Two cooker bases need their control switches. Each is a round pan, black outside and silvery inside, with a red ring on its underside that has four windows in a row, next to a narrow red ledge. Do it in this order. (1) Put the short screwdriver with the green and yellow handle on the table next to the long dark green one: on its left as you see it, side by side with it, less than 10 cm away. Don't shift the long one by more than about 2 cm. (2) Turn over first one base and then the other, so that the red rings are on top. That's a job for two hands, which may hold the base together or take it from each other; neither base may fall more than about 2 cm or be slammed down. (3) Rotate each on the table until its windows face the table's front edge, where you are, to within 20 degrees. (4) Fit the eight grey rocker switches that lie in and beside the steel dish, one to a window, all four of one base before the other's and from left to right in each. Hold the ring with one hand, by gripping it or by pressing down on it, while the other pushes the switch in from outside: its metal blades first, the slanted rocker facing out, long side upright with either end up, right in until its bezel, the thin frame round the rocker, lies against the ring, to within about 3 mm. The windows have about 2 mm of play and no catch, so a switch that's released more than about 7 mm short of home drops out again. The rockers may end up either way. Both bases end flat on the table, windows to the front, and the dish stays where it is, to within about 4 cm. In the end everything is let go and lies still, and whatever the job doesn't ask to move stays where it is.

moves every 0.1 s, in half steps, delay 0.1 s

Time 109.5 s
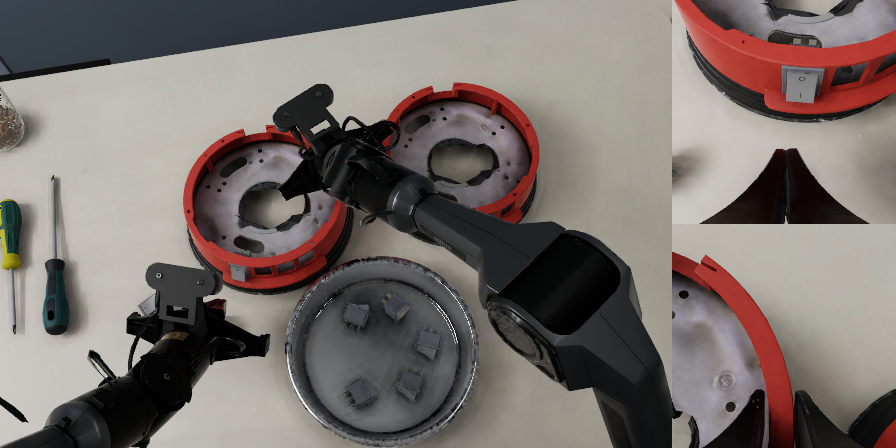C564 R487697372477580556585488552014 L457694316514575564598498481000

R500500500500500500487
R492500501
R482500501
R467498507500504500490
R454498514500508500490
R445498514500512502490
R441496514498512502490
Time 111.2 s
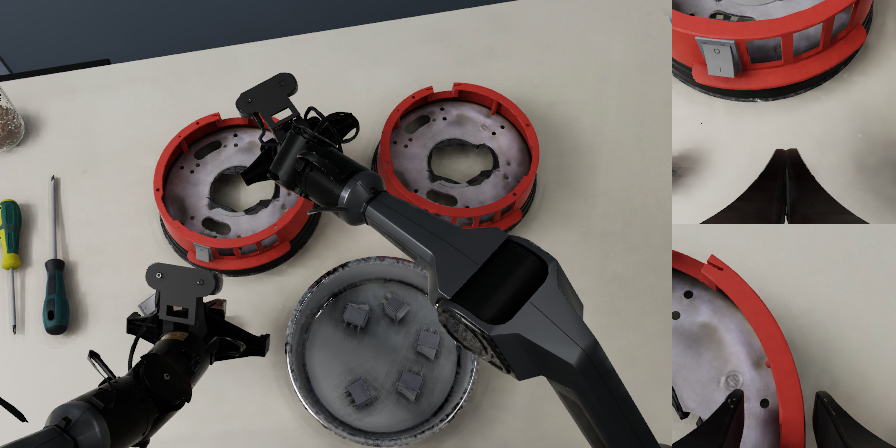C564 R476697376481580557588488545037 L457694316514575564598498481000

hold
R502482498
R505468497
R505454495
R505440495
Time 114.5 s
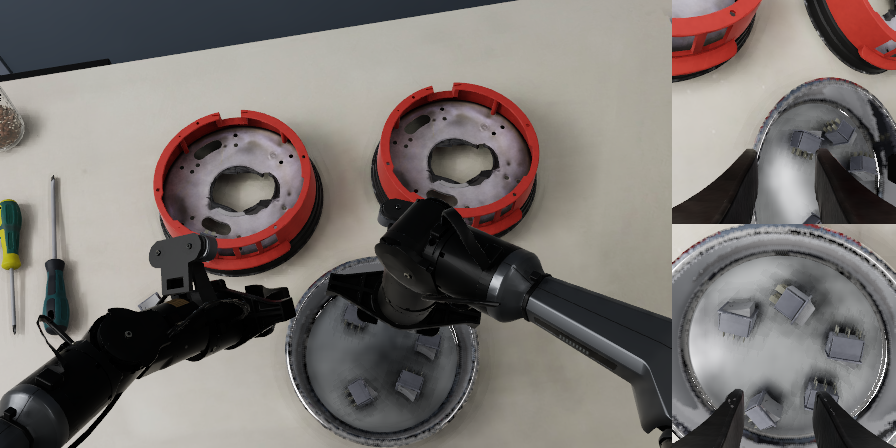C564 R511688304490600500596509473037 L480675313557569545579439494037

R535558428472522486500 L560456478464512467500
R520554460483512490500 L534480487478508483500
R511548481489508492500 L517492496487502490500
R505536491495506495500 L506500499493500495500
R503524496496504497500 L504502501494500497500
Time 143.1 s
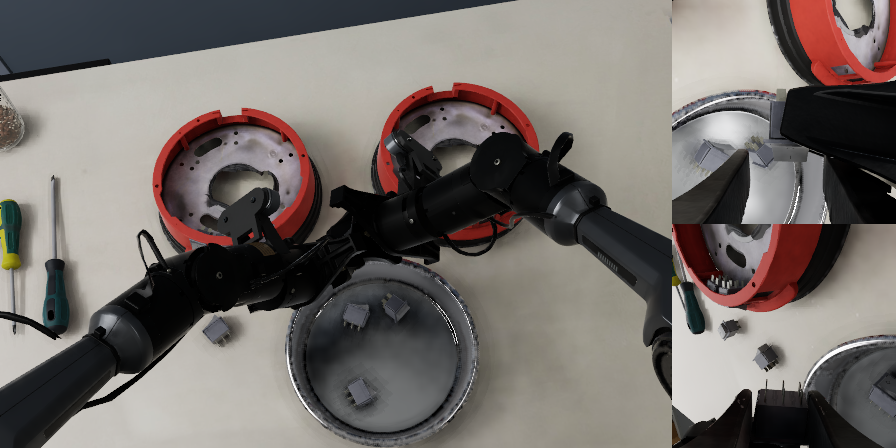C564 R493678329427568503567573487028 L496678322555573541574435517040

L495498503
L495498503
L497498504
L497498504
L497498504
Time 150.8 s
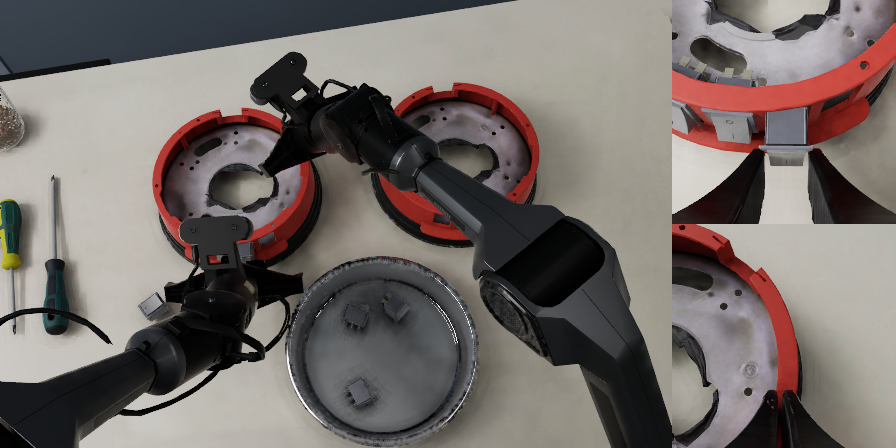C564 R477691376459580543572499570000 L463698330501579562600496504024

R501506496 L496502499
R501506496
R502506498
R502506498 L501500504492490503490
R502506498 L505498511483482504490
R502506498 L504496515479478503490
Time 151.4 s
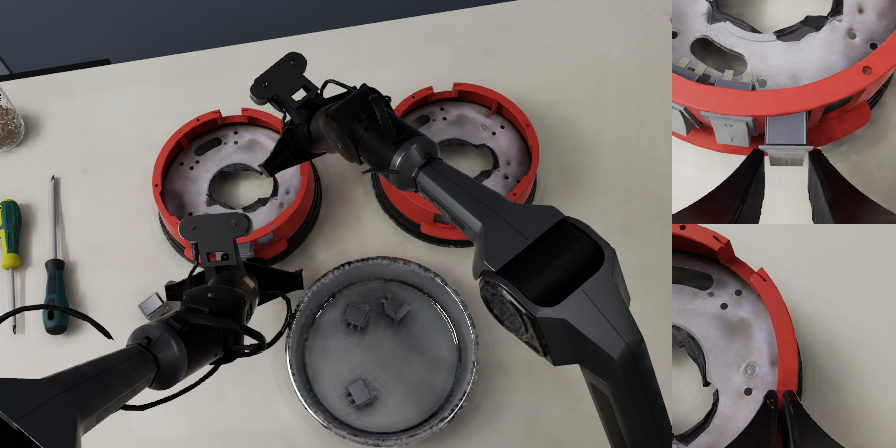C564 R477691376459580544572499570000 L463698332497581559600497509024

R502506498 L506498513480478501490
R503506496 L505498511486484502490
R503506496 L505498509490488501490
R503506496 L505498505496494501490
R503506496 L505498505
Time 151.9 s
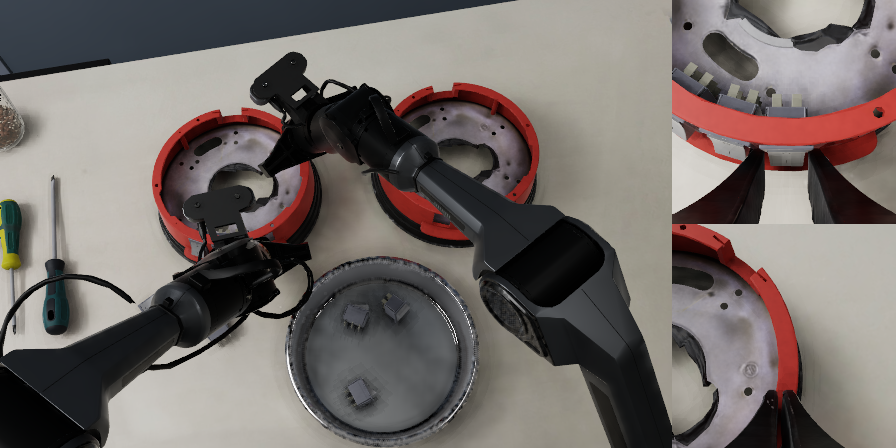C564 R476691376459580544572499570000 L463697334489586549597499523024

R503506496 L505498505500502500514
R503506496 L506498503502502500507
R503506496 L506498503
R503506496 L506498503
R503506496 L506498503
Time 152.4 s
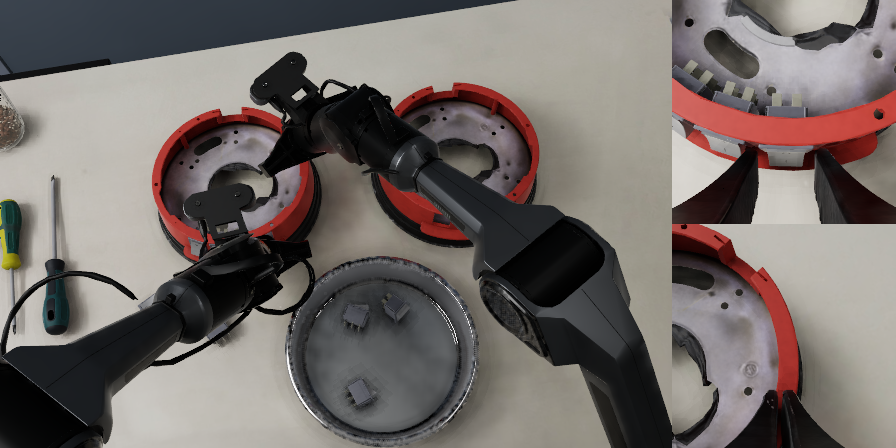C564 R476691376459580544572499570000 L463698334489586549597499524031

R503506496 L506498503
R503506496 L504498503
R503506496 L504496488500506500500
R503506496 L501494476498506502500
R503506496 L499494467498506502500
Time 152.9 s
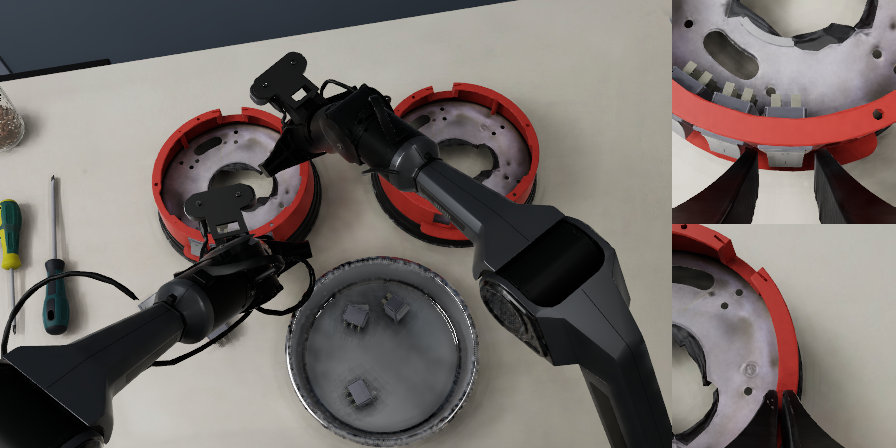C564 R476691376459580544572499570000 L463698334488586549597500523031

R503506496 L500494472
R503506496 L503494478
R501506496 L502494486
R501506496 L502494488500502500470
R503506496 L501494490500502500470
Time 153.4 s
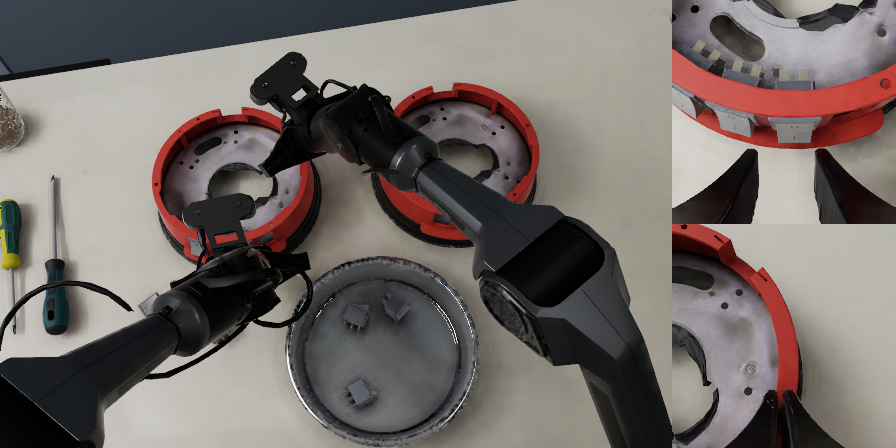C564 R476691376459580544572499570000 L463697331489587549598501521016

R503506496 L503496492500502500484
R503506496 L503496492
R503506496 L503496492
R503506496 L501496494
R503506496 L502498502500498498500
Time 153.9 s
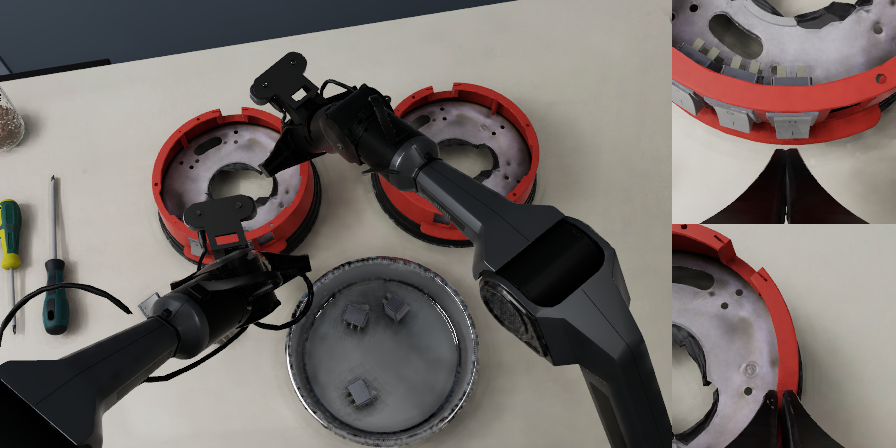C564 R476691376459580544572499570000 L463697330489587549598501520000

R503506496 L501498510
R503506496 L500500516502494498500
R503506496 L501498520503494496500
R503506496 L499502520501494496500
R503506496 L497504520
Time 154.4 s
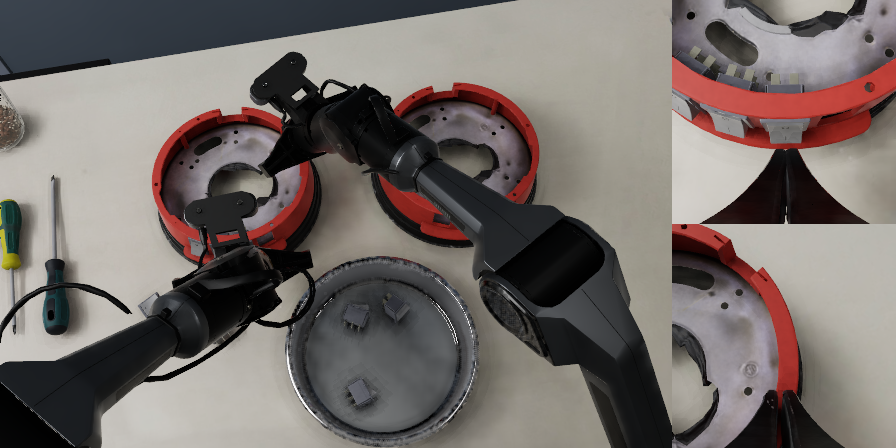C564 R476691376459580544572499570000 L464696332490586550598499521000

R503506496 L496506514
R503506496 L497508510
R503506496 L497508506
R503506496 L497508506
R503506496 L497508506
R501506496 L497508506
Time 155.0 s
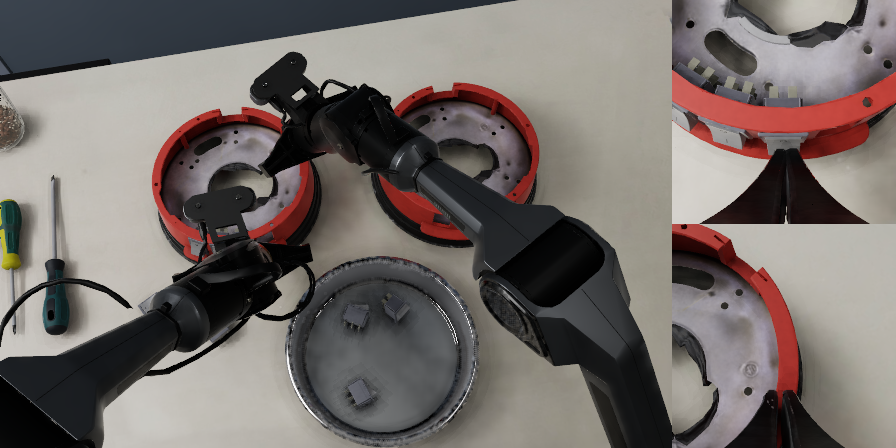C564 R476691376459580544572499570000 L464696333490586550598499522000

R503506496 L497506504
R503506496 L497504504
R503506496 L495502503
R503506496 L495502503
R503506496 L496502501
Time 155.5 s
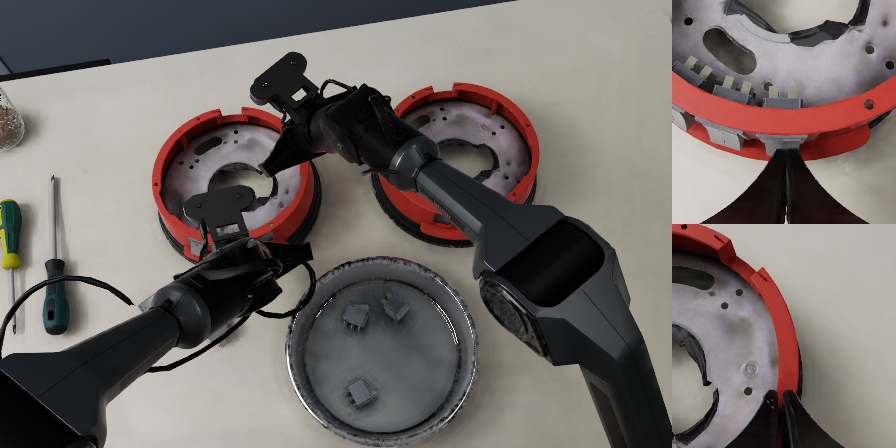C564 R476691376459580544572499570000 L464696333490586549597499523000

R503506496
R503506496
R500504498
L502498488
L505494477
L498488461495490495514
R500504498 L491480448490480488506
L477474450481464475505
L464476454475450466500
L453480461470442459510
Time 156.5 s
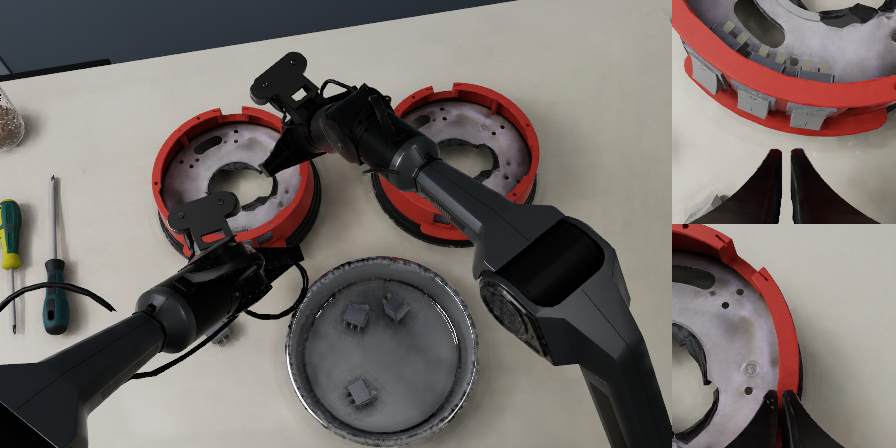C564 R476691376459580544572499570000 L459695327490591540591492540007

L454480467470440453508
L460476472471440449511
L466476473473440446507
L469476473476442444510
L471476474478444442507
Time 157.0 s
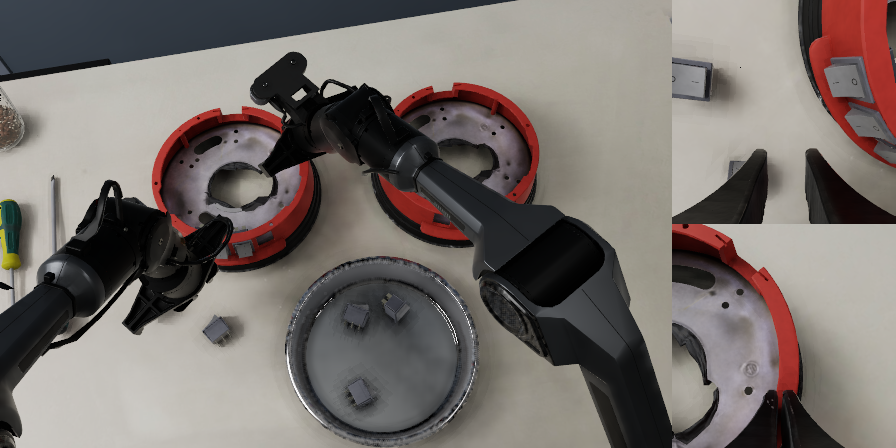C564 R476691376459580544572499570000 L447693323509598519557479579024

L474478472478444440510
L476480470478444440508
L478478473483444439510
L479476475486444439506
L481476477490444440500
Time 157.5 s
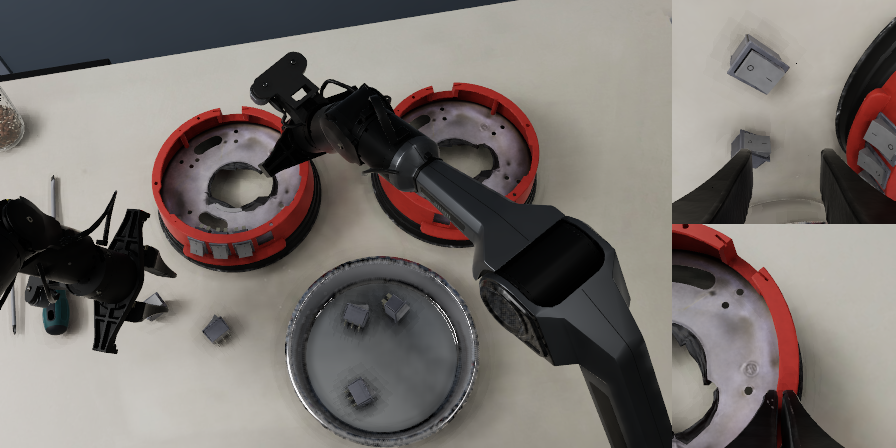C564 R476691376459580544572499570000 L438691319540590516508479597039

L482476481492442440500
L482474483496442441500
L482474485498440441500
L484478488502442444500
L487480492501444448500
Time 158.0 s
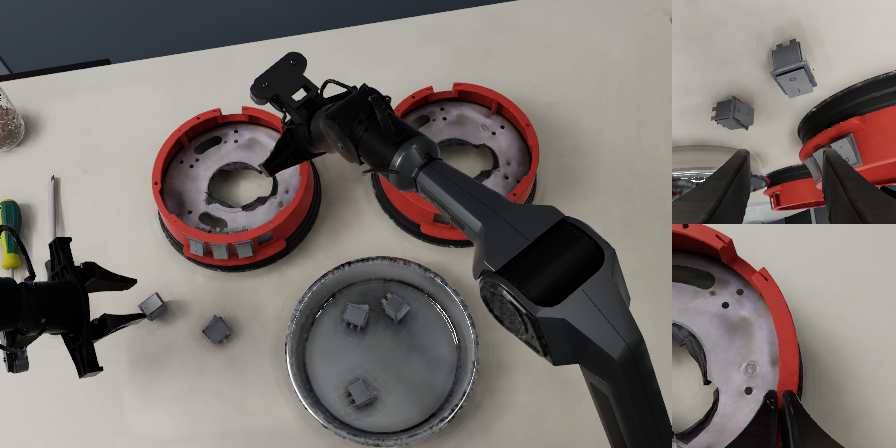C564 R476691376459580544572499570000 L430689315561571536457490590039

L496498497504456458500
L506516503503468468500
L516524504501484480500
L522522503501494490500
L518512503
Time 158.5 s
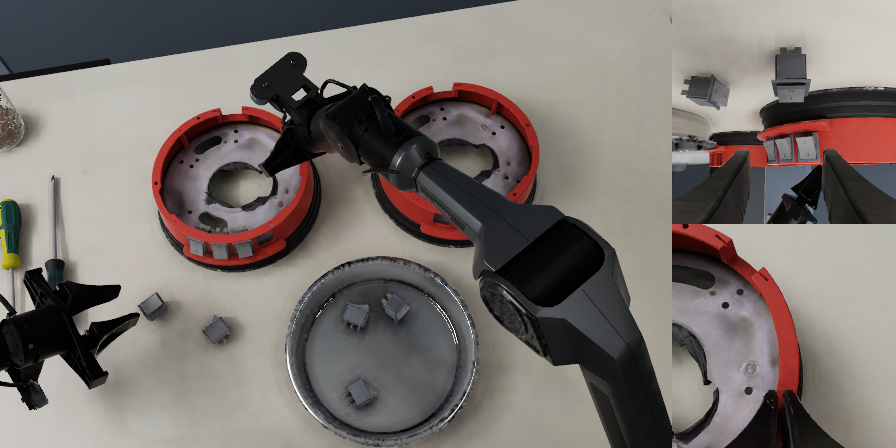C564 R476691376459580544572499570000 L428692316563558551437499578039

L516504500
L516500498
L517498496
L517498496
L517498496
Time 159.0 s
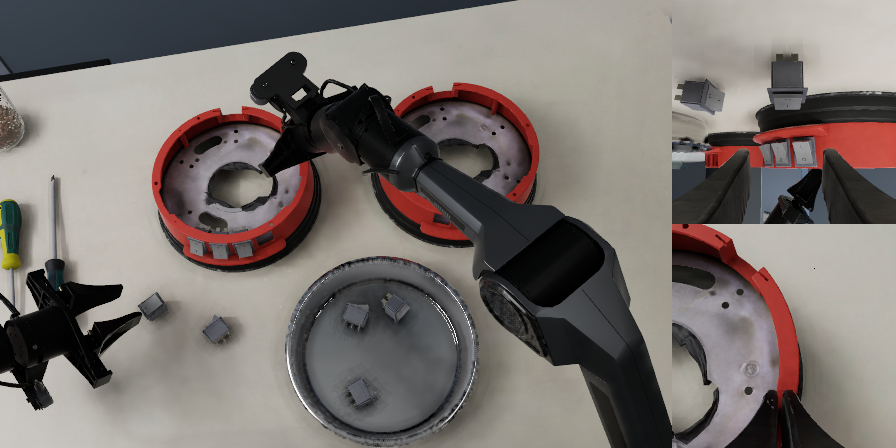C564 R476691376459580544572499570000 L429693316563558552437499578039

L514498498
L508498499
L504498499
hold
hold
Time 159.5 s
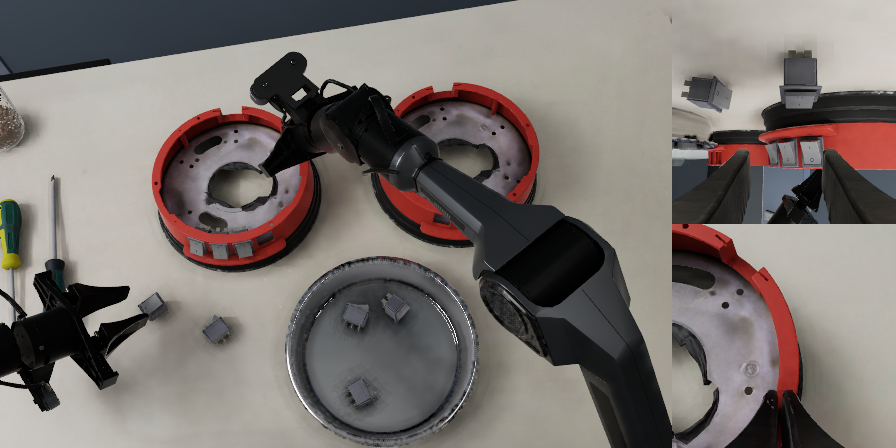C564 R476691376459580544572499570000 L431693315564558551437500578039

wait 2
L501502506
L504508513500496500500
L507522521500492500500
L508536527500490500500
L509548522498492500500
L508550517
L507542509
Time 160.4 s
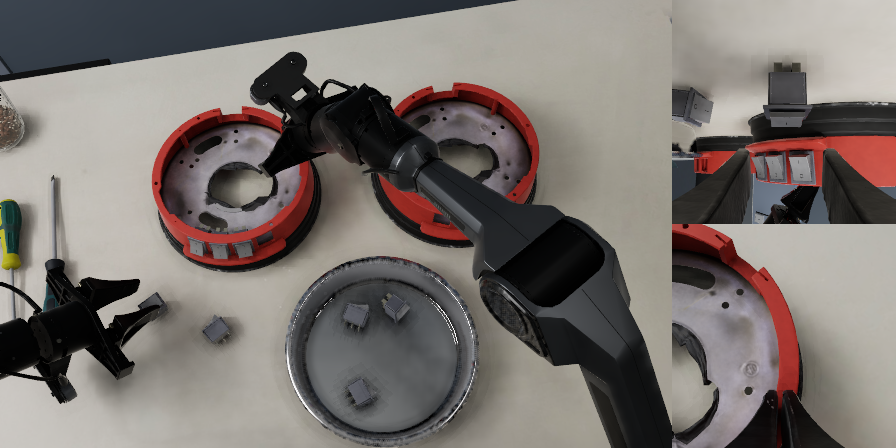C564 R476691376459580544572499570000 L432699320561557554434500575039

L505534505
L504520503
L502512500
L500508498
L500508498
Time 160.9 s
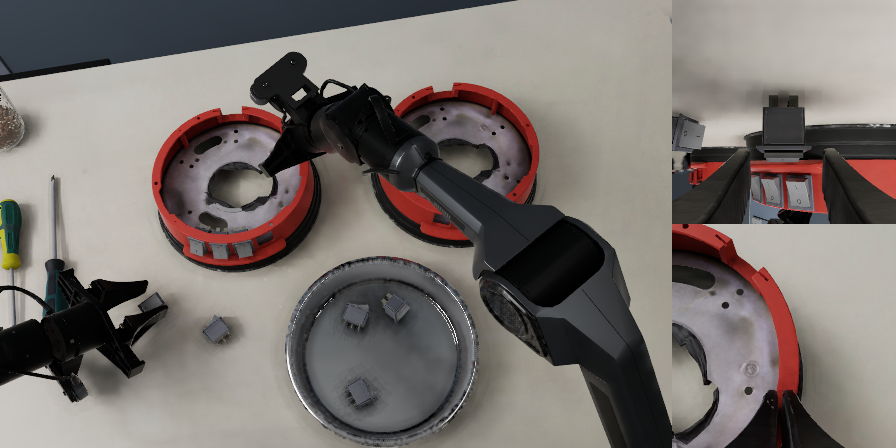C564 R476691376459580544572499570000 L433702321561558555433499575039

L500508498
L500504500
L500502500500500500461
L500502500500500500461
L500500500500500500476
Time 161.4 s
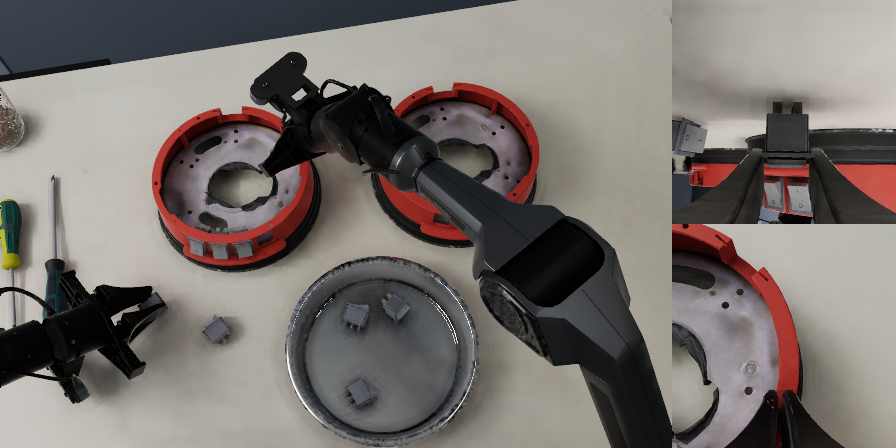C564 R476691376459580544572499570000 L433703321561558554434500575024

L500500500500500500477
L500500500500500500477
hold
L500488500
L500474500
L510456499501512506490
L518442499502526514490
L535450499502548529490
L543464498502562539490
